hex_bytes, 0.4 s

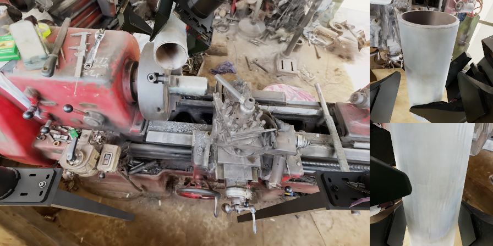R -36 242 351, -60 75 29, 78 62 1, 66. L -52 219 415, 73 64 23, 64 -77 11, 84. Camera 412, 0 85 52, 100 0 0

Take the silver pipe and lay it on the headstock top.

81383E8147E781582AB697FE80B8177EC7F38067BE
